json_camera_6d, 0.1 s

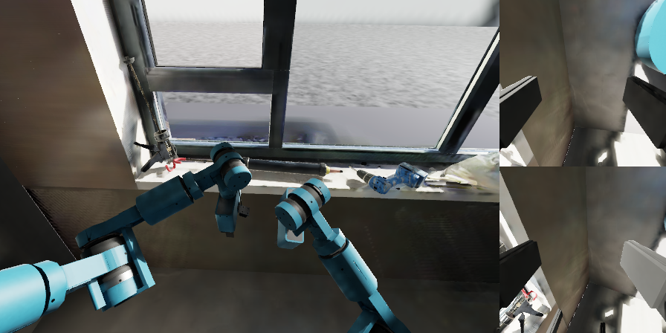R 94 194 737, -14 48 87, -10 86 -49, 72. L -56 179 755, 2 70 72, -10 72 -69, 72. Base. Camera 708, 1 -81 -59
{"right": {"position": [0.094, 0.194, 0.737], "rotation": [0.985, 0.157, 0.069, -0.103, 0.863, -0.494], "gripper": 0.072}, "left": {"position": [-0.056, 0.179, 0.755], "rotation": [0.995, 0.064, -0.083, -0.104, 0.715, -0.691], "gripper": 0.072}, "base": [0.000, 0.000, 0.000]}

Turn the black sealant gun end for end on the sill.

{"right": {"position": [0.094, 0.194, 0.737], "rotation": [0.986, 0.155, 0.067, -0.102, 0.864, -0.494], "gripper": 0.072}, "left": {"position": [-0.056, 0.179, 0.755], "rotation": [0.995, 0.064, -0.082, -0.103, 0.716, -0.691], "gripper": 0.072}, "base": [0.009, -0.004, 0.000]}
